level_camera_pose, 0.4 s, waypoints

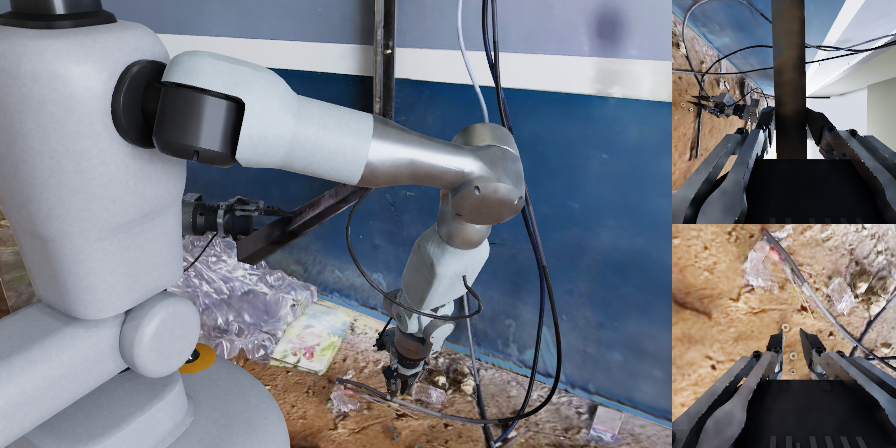R 127 851 979, -8 94 33, 89 -8 44, 22. L -90 502 1070, 99 0 -14, 0 -100 0, 39. Camera 955, 0 42 91, 100 0 0
R532713495492594533589492544022 L478626517599500486500400500039

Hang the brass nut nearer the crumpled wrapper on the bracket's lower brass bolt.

R532731489487595528590500543022 L478626517599500486500400500027
